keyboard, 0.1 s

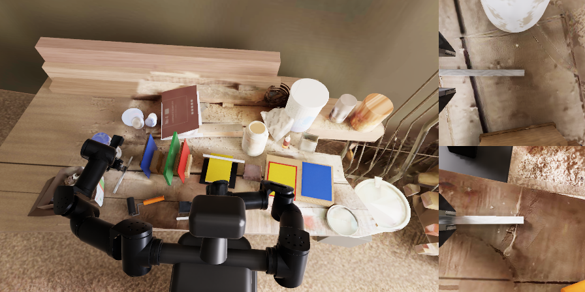R -94 1272 308, -34 94 -3, -8 0 100, 10. L -501 1230 543, 4 99 13, 96 0 -28, 37. Camera 1292, 1 87 49, 100 -1 0

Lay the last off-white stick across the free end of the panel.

R> r9 w2 x10 L> f11 w2
